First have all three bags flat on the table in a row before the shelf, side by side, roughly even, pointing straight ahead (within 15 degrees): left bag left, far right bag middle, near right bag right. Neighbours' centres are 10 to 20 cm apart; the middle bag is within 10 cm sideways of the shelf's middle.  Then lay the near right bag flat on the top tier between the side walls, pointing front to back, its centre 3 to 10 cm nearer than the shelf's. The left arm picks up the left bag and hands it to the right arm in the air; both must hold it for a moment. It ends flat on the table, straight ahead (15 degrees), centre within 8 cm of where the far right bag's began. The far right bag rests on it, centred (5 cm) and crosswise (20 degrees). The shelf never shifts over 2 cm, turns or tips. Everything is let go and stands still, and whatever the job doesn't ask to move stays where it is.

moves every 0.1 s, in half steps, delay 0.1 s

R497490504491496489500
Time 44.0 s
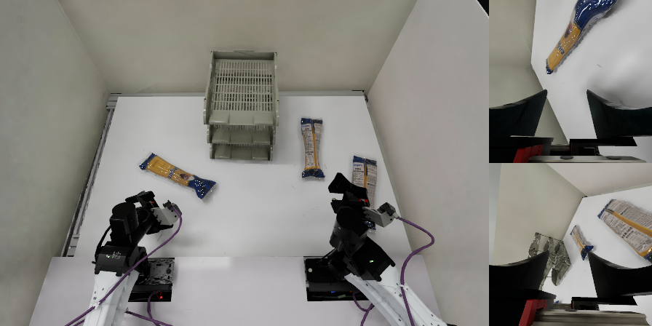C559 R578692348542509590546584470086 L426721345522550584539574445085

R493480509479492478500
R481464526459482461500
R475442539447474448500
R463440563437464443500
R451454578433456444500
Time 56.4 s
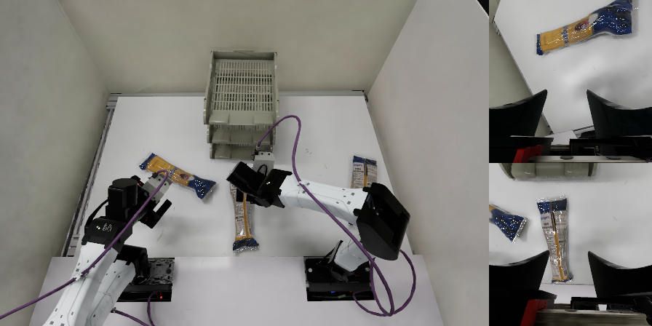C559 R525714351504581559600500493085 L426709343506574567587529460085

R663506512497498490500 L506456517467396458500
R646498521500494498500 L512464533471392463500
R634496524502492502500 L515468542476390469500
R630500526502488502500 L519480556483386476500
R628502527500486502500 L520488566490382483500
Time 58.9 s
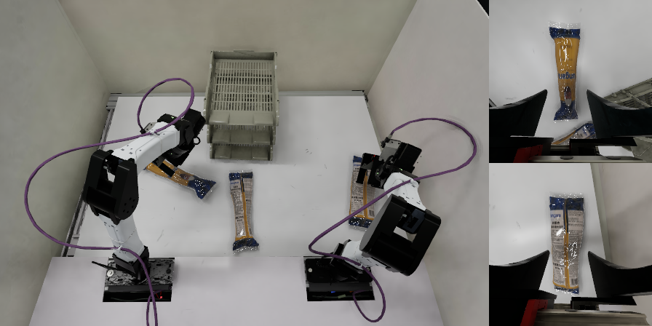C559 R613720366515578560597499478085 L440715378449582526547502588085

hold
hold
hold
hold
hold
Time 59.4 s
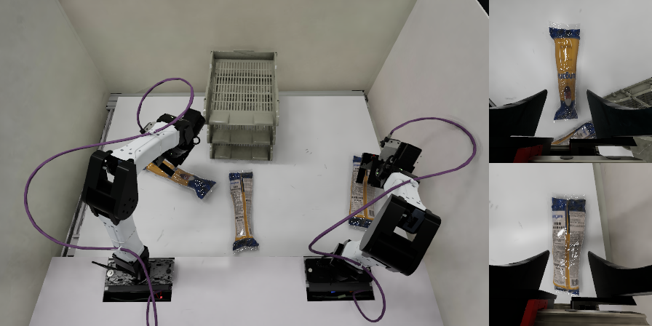C559 R613720366514578561598499478085 L440714378449582526547501588085

hold
L500504500
L500504500
R495508491 L500526496
R488518483500504500500 L499548494
R482528472 L499566492
R475538463 L500570498500502500500
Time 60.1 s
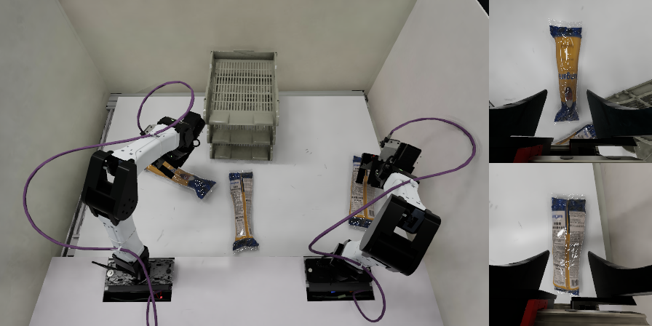C559 R612723364514579560598499478085 L439720376449582525547502588085

R482536470 L505570505
R490534483504506498500 L505570509
R497538494504506498500 L505568509
R498544498504506498500 L505568507
R498542498 L502562504
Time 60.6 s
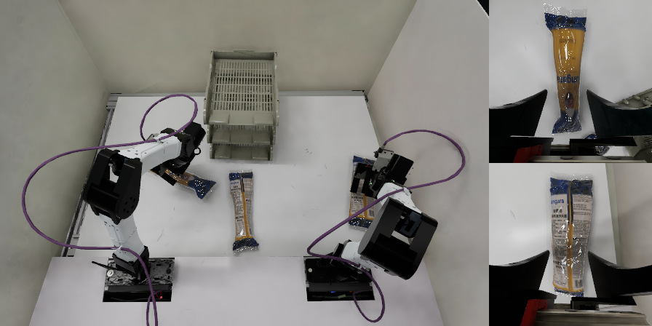C559 R610729362514578560597499478085 L440728376450582527547499588085

R498538496 L502556502
R498528498 L500544502
R500522500 L500534500
R500518498 L500526498
R499514494 L500524496494502503500
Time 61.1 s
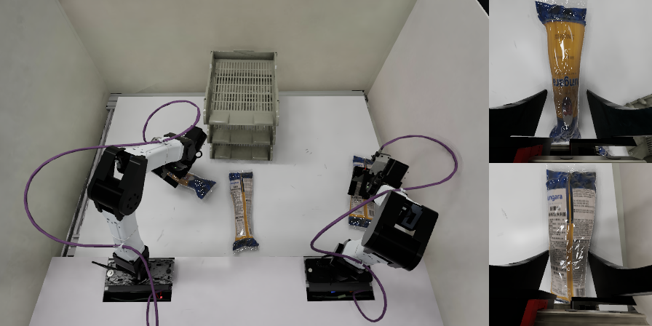C559 R610734362515578561597500477085 L440732378450582529547497588085

R497510492 L497524492492502503500
R497510492 L497524492492502503500
R497510492 L497522492492502503500
R497510492 L497516494494502503500
R497510492 L500506498
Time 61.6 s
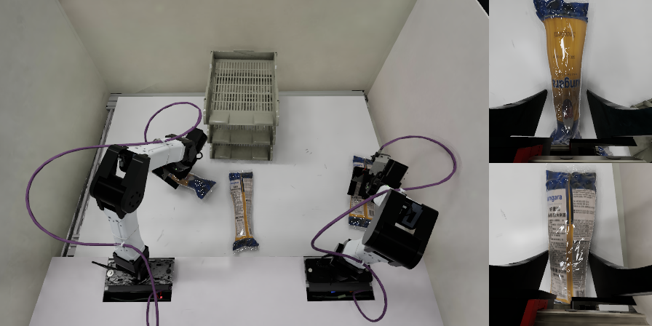C559 R610734362515577562597499477085 L440735377449582527548501588085

R499508492
R499506492
R499504492
R499504494
R500502496
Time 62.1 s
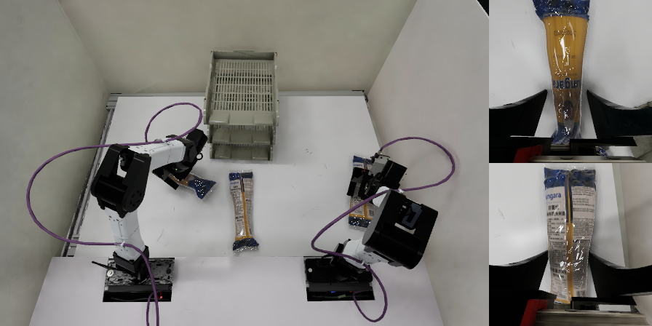C559 R610735362516577561597499476085 L440735377449582527548501588085

R498502496
R498502496
R498502496
R498502496
R498502496
R498502496
R500502496
R500502496
R498502496
R498502496
R500502496
R500502496
hold
R498506496
R498508496
R498508496498500500460 L500498500500500500460
R500508496498500500460 L500498500500500500460
R498508496498500500460 L500498500500500500460
R498508496498498500460 L500500498500500500460
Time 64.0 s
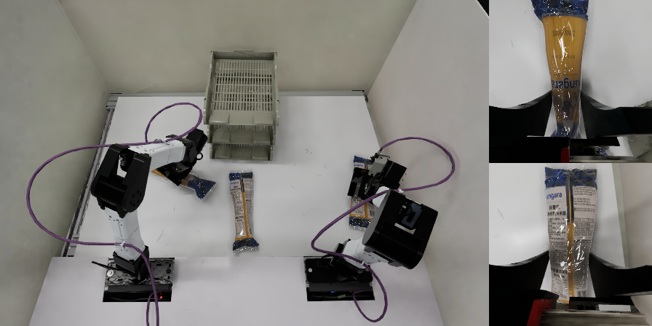C559 R610735362516577561597499475080 L440735377449582527548501588053

R498508496498498500460 L500500498500500500460
R498508496498498500460 L498500498500500500460
R498508496 L498500498500500500460
R498476498502500500490 L498474498500500502490
R498446498506500499490 L498450498503500506490
R485404496510498499490 L507416489505508509490
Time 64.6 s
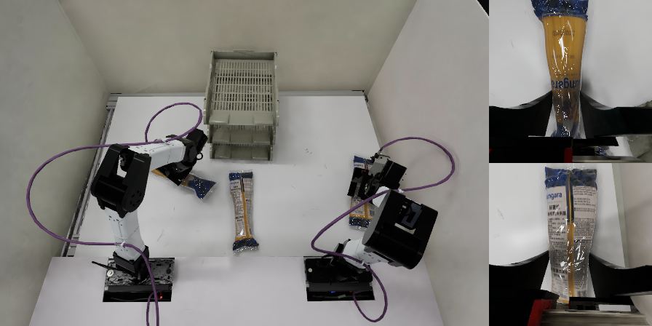C559 R609735360516579560597499475080 L440735376449582526548502588053

R478362503518496496490 L516384484510518513490
R443360513525490493490 L537382471517538510490
R413368529533486490490 L548388464523556507490
R377396533533480492490 L552420449521570508490
R356426522530482496490 L553458435515578508490
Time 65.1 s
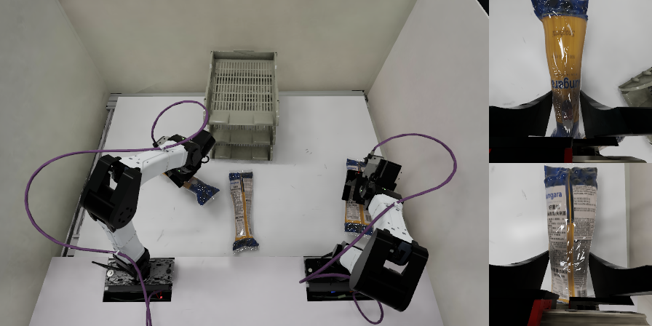C559 R594722354511579560599497485080 L449722366456581539568502573053

R348454506524488499490 L559478438513580506490
R349466498520494502490 L568482445514582502490
R353462502523500503490 L575476457518578496490
R354454512527504507490 L580476462517576490490
R360450521529510509490 L573482471515564488490
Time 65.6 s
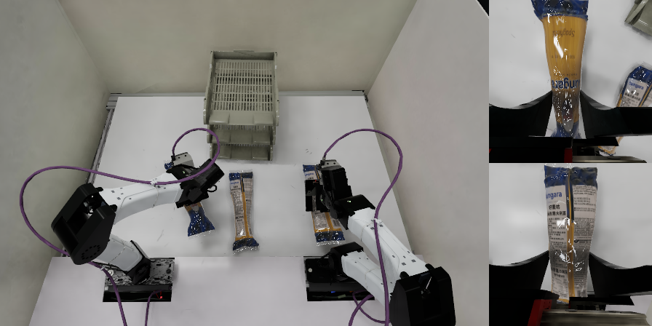C559 R562724345500581559599493509080 L458723349476580555595507530053

R360450527530512512490 L566488480513552488490
R378452541530516516490 L555510491508538487490
R388456554533518522490 L550528498506530485490
R419472562531520524490 L541534509504520485490
R438488566529518525490 L538532516504512485490
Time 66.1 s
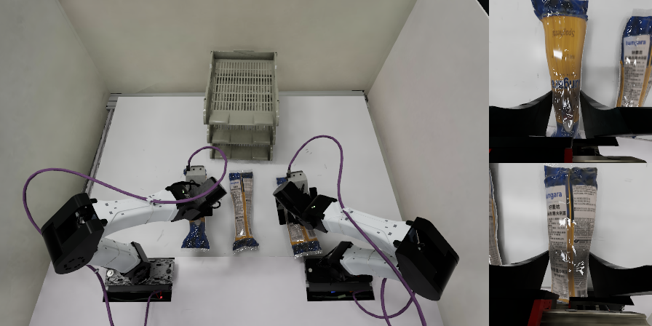C559 R545731339504583555598487513080 L463729342490582556600508506053

R448482567527514527490 L539522521506508485490
R453480562525512525490 L537514526506504483490
R462482553521508522490 L533510524506502483490
R465488547516508518490 L531510524504500485490
R471484542516506516514 L527504523506500485534
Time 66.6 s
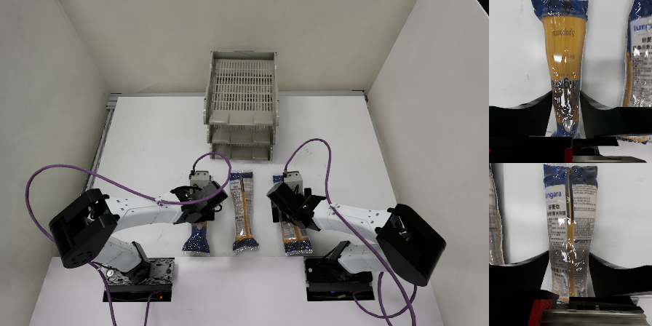C559 R542734343502582558599491509080 L465734342494584555600506502053

R472480538514506514506 L523502519505500487534
R474476533514504514506 L518498516505500489532
R474474533514504514500 L512500513503500492500
R476476531514504514500 L511500511503500492500
R476476531514504514500 L509500511503500492500
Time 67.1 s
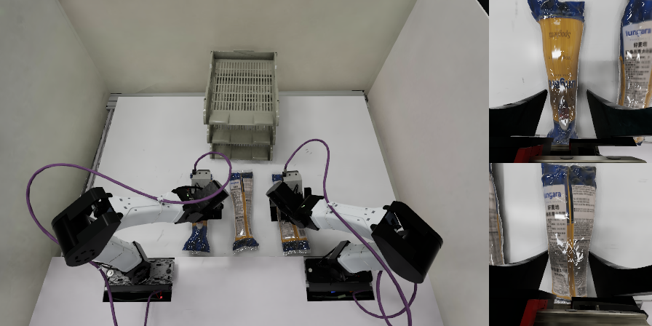C559 R541735343502581558599492508085 L467734343496583556600504502085

R475476529514504512500 L509500509501500494500
R478464521522502513500 L504472503
R485452510529502511500 L502444498
R492440499539502509500 L498406498482500498500
R500440486543500505500 L495372505467500496500
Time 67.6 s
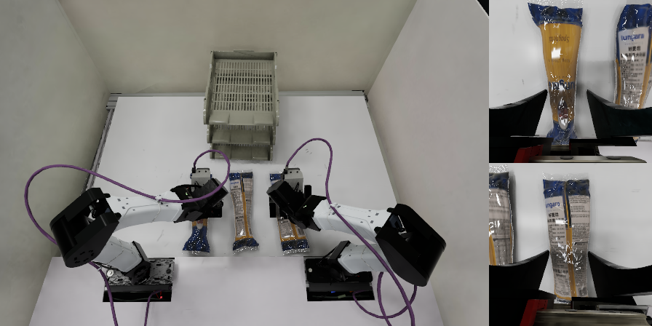C559 R538729347497573568600498506085 L468730344498583555600501502085

R513454478538502499500 L488388501455500497500
R527466477534506494500 L474424483448504502500
R530486482521508491500 L471474459453508510500
R531500486511508489500 L476500453463510511500
R531514490500506486500 L487506459475508509500
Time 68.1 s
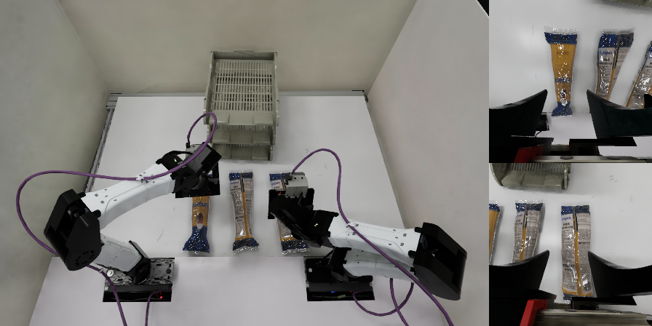C559 R536719345493556582600504506085 L467714348500592539600498504085

R529520488496504484500 L493500473487506506500
R526522485494500485500 L498496484492502503500
R526522485494500485500 L501496490494502503500
R522522485494500485500 L501494494
R517516488497500488500 L504494498
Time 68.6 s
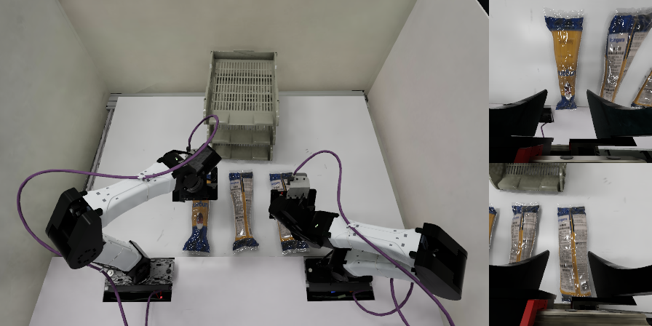C559 R539720344496557582600500505085 L466714345498594533600501503085

R509508493497500494500
R506504497
hold
hold
R498498502
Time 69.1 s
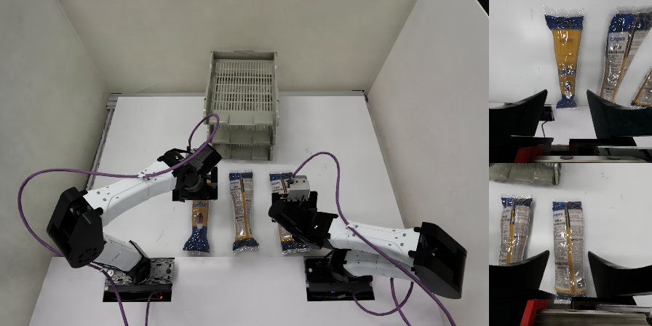C559 R540721343498558582600496505085 L466714345498594533600501503085

R498498502
R496498502
R496496502
R496496500
R496496500
R496498500
hold
hold
R496500500
R496498500
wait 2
R496514500500492500500 L498522504478500499500
R494528503500486500500 L497544506455502497500
R496542502500486500500 L495568507433504498500
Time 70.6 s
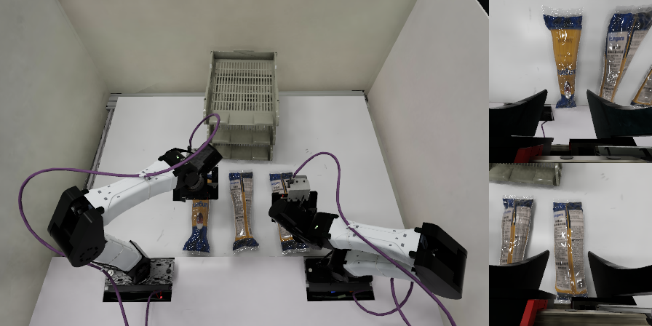C559 R540723343497557582600497506085 L467715346499596527600500503085

R494546503500488500500 L486580498421506498500
R486542504500490504500 L490574483435510496500
R484542504500492504500 L493562475455510493500
R487534506500496504500 L496548470473508493500
R487524508503496506500 L495540476485506494500
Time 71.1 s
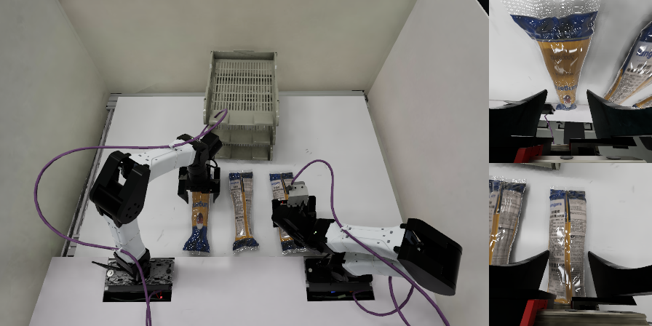C559 R540732343494557582599496510085 L466730348499600495600501501085

R492522503 L492544483490504497500
R496520500 L488546481490502499500
R496514502 L488534483492500499500
R496510500 L488522483494500499500
R496504500 L486512484494500499500
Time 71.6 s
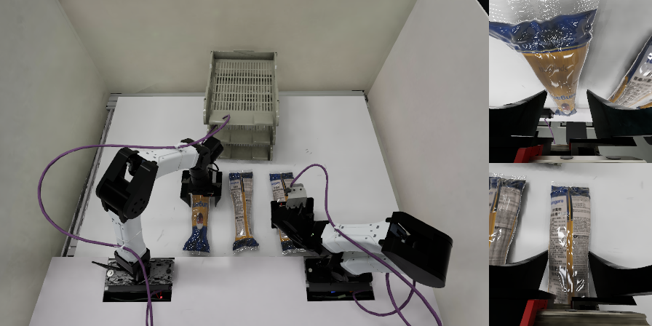C559 R540735343493557582599497511085 L467736348500600494600500500085

R498504500 L486508484492500501500
R500504500 L486508482492500501500
L483506480492500501500
L486506482492500501500
L490504487494500501500
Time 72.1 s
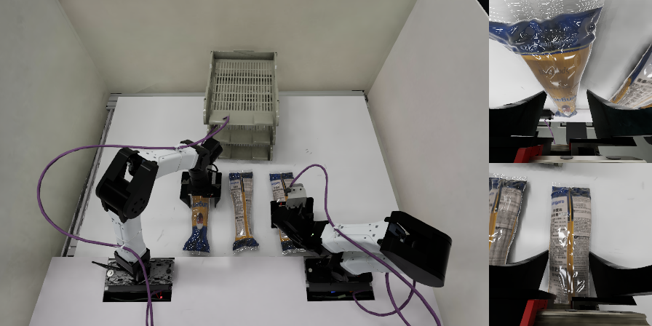C559 R540735343492557582599497511085 L465737347500600492600500500085

L497498494
L497498494
L498498496
L498498496
L498498496
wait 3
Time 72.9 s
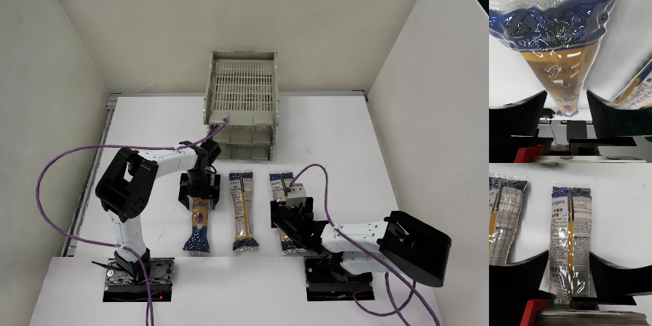C559 R540735344492557582599498512085 L465737346500600491600500500085

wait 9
R502506498
R500510498
R502510498498500498460
R502508498498500498460
R503508496496500498460
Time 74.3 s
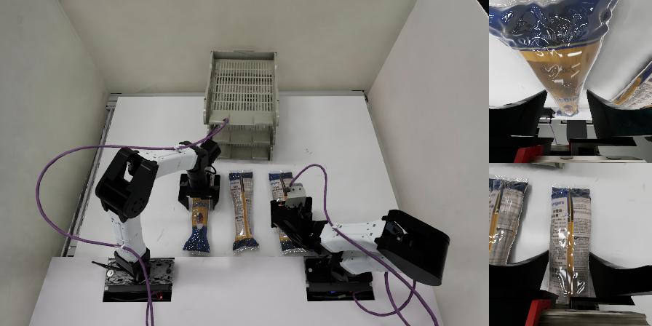C559 R539735344492556583599498512080 L465737346500600490600500500085

R505510493496500498460
R505510493496500498460
R505508493496500498460
R501480492
R499452488
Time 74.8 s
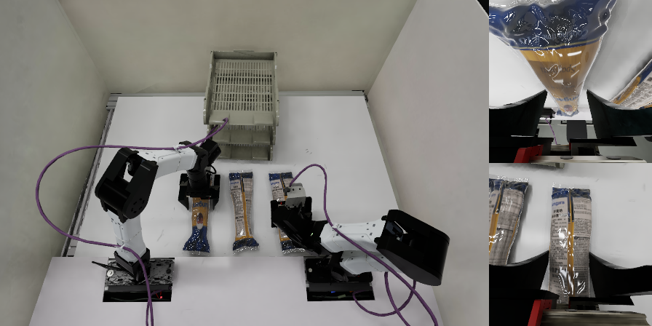C559 R539735344491556582599498512080 L465737346500600491600500500085

R488402483
R476352489502504500490
R449312498511508505490
R433286510522512511490
R429286517528518511490
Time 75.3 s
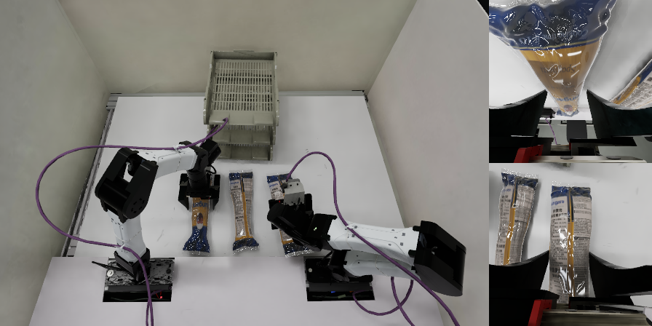C559 R532715337489565575598496518080 L465737346500600491600500500085

R436294524531524506490
R441296527535528504490
R439292530537530506490
R439284530541528509490
R441280529544528511490
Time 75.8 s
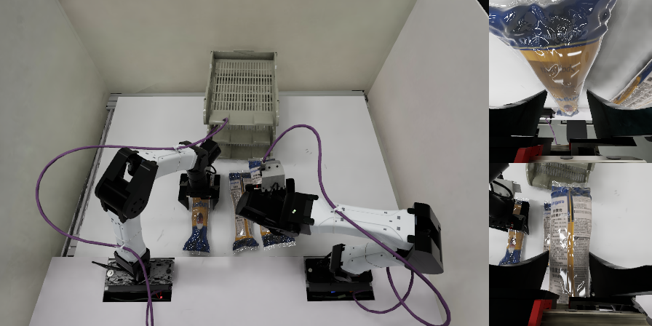C559 R517690337494564577599494513080 L465737346500600491600500500085

R448282537543526509490
R455286542543524507490
R473314578543522505490
R491342608541520503490
R515384641538516501490
